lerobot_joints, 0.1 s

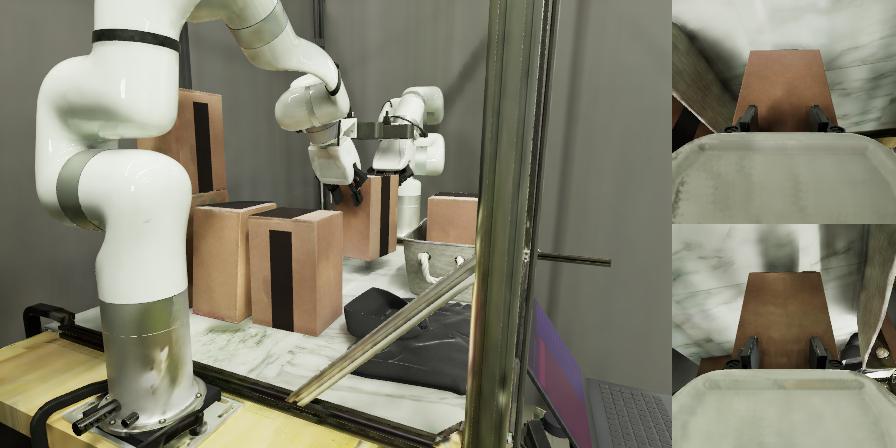R joints 12 -63 -4 -19 38 33, -25 -223 202, 10 52 -84, -98 20 0, 50. L joints 2 6 -57 -18 24 28, 5 -58 201, -10 -47 -88, 98 -20 0, 51. Camera -413 853 330, 44 -88 -19, -90 -44 0
{"right_j1.pos": 11.9, "right_j2.pos": -63.3, "right_j3.pos": -3.5, "right_j4.pos": -19.0, "right_j5.pos": 38.1, "right_j6.pos": 33.1, "right_grip.pos": 56, "left_j1.pos": 2.3, "left_j2.pos": 5.6, "left_j3.pos": -57.3, "left_j4.pos": -18.2, "left_j5.pos": 24.0, "left_j6.pos": 27.9, "left_grip.pos": 57}

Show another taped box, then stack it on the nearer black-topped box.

{"right_j1.pos": 15.3, "right_j2.pos": -64.1, "right_j3.pos": -5.8, "right_j4.pos": -26.8, "right_j5.pos": 39.6, "right_j6.pos": 43.6, "right_grip.pos": 56, "left_j1.pos": 3.2, "left_j2.pos": 1.3, "left_j3.pos": -54.5, "left_j4.pos": -27.8, "left_j5.pos": 22.5, "left_j6.pos": 39.8, "left_grip.pos": 56}
